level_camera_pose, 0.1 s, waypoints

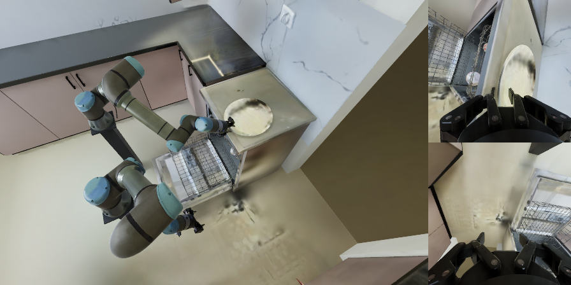R -88 1223 228, 39 88 27, -56 0 83, 87. L 109 950 709, 54 70 46, 54 -71 45, 37. Camera 1681, 0 84 54, 100 0 0
R478806307539588527444500583087 L527738427554570546554429545037

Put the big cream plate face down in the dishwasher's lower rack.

L529739429554570546554429546037
